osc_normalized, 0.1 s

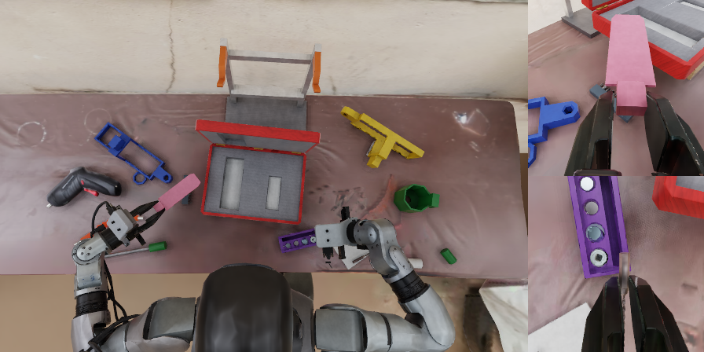R 159 -168 76, -1 45 -89, 99 10 4, 5. L 201 246 111, 62 -70 -35, -75 -66 -1, 20. Camera 158 2 860, 17 -1 -98, 4 -100 2

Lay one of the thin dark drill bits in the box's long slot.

[-0.015, 0.053, 0.005, 0.009, 0.010, 0.026, 1.00, 0.000, 0.000, 0.000, 0.000, 0.000, 0.000, 1.00]
